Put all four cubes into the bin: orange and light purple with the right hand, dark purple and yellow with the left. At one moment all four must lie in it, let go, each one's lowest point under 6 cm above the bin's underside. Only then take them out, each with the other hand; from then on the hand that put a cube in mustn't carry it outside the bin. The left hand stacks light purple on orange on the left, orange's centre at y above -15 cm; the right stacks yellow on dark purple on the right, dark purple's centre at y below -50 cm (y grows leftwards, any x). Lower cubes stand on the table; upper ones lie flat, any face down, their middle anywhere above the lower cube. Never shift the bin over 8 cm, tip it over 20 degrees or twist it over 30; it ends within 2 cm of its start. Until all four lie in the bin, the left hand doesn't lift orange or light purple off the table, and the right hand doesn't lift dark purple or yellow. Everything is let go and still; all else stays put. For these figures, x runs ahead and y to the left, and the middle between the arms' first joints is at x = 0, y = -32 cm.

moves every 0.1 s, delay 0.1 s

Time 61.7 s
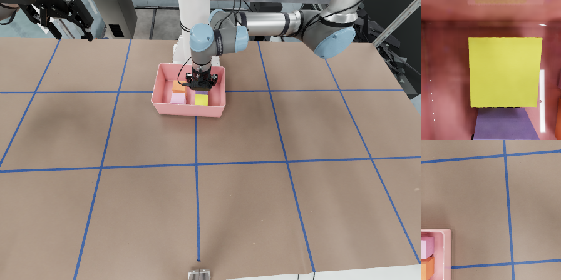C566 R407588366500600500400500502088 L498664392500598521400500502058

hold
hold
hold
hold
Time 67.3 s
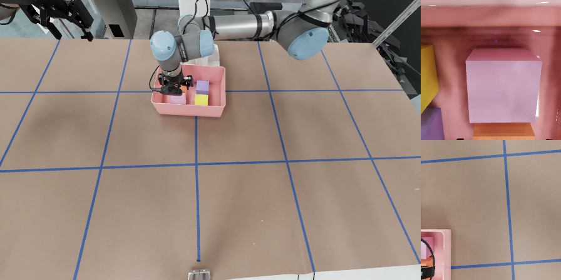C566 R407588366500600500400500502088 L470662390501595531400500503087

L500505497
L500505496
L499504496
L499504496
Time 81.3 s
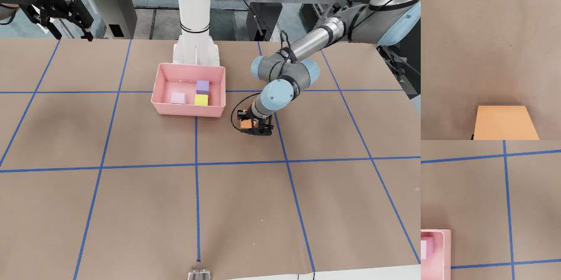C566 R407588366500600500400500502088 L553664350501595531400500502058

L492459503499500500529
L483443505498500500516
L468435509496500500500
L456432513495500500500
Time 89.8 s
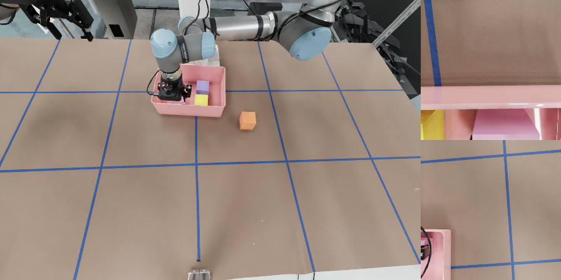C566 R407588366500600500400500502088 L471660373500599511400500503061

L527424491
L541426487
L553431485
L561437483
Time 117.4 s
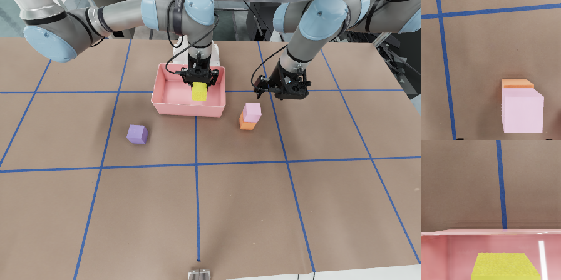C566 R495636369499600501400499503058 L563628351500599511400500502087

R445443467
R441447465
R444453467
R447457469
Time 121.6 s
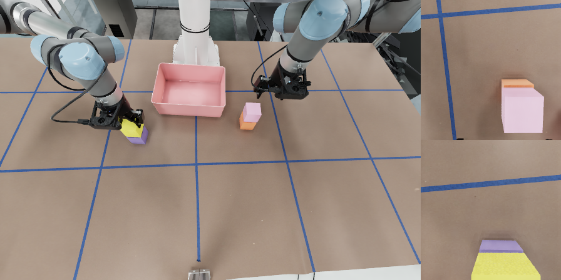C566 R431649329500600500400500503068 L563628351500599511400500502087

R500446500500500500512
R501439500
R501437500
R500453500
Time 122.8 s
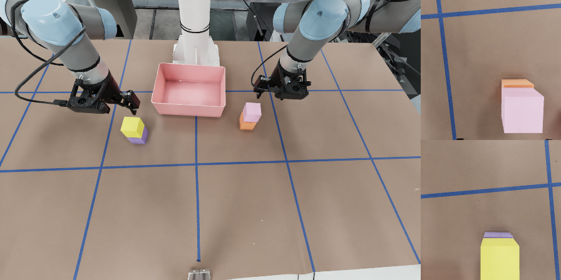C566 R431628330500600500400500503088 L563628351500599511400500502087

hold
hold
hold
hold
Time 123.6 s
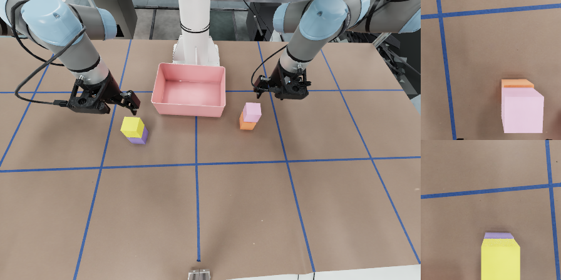C566 R431629329500600500400500503088 L563628351500599511400500502087

hold
hold
hold
hold
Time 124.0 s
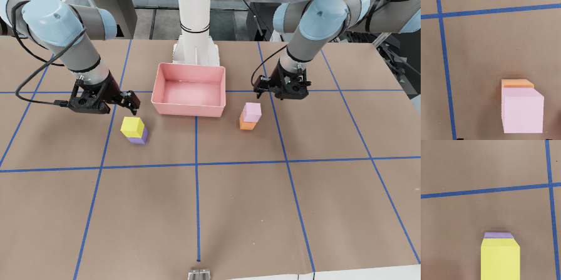C566 R431629329500600500400500503088 L563628351500599511400500502087

done
